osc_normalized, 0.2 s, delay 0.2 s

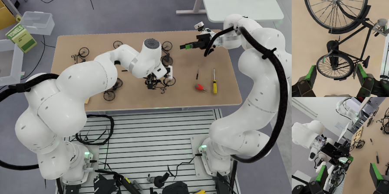R 556 -246 165, -21 98 1, 63 15 -76, 81. L 387 -47 70, 0 0 -100, -99 12 0, 76. Camera -143 4 1028, 41 -2 -91, -5 -100 0

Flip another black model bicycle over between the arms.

[-0.001, 0.047, 0.025, 0.000, 0.012, 0.000, -0.02, 0.085, -0.007, 0.123, -0.144, -0.016, 0.155, 0.11]
